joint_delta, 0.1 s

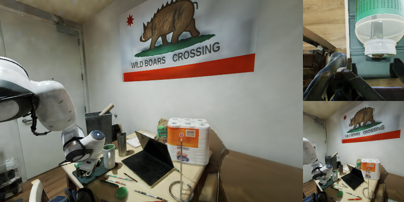R joints -46 39 48 -137 3 161 82, 485 144 57, -2 50 -86, 100 0 -2, 68. Camera 233 -629 599, 74 66 -12, 66 -75 -2

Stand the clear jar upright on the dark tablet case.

R431604545524510506433499
